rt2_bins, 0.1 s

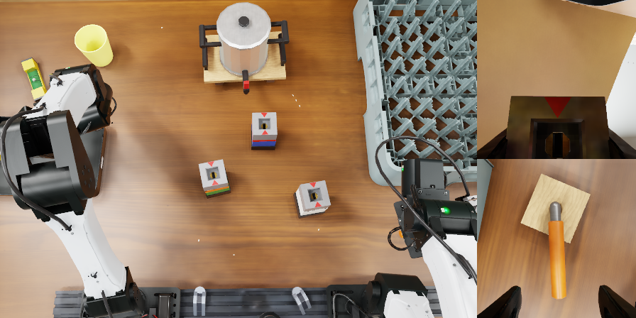R 138 -330 103, 6 -41 -91, -98 -18 1, 55. L 313 473 152, -26 95 -15, -95 -28 -15, 52. Camera 33 24 898, 30 0 -95, -1 -100 -1

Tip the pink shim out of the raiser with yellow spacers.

0 128 128 128 128 128 128 104 129 128 128 129 127 127 140
